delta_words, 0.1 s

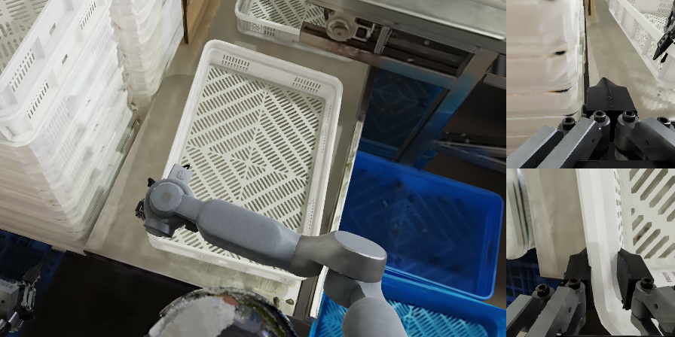R -171 1212 458, -24 94 24, 89 31 -32, 20. L -370 1109 317, 32 31 89, 94 0 -34, 0. Camera 1324, 5 89 44, 100 -6 0

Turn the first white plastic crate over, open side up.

R right 2 down 24 away 3 tipnear 1 cw 1 tipright 3 close 20 L right 0
